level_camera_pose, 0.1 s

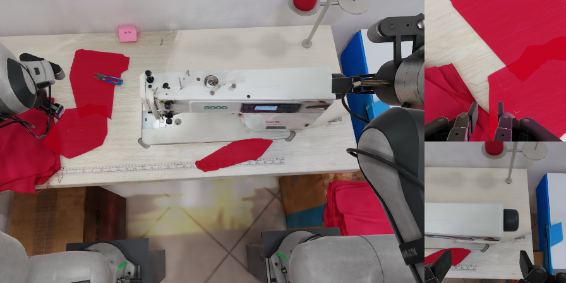R 307 532 297, -2 89 46, 100 -1 7, 89. L -469 860 366, 0 100 -1, 93 -1 -38, 30. Camera 908, 2 95 31, 100 -2 0
R577633324498589546600499507089 L383715342500600499593499462030

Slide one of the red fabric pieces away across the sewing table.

L382718340500600500592500462030
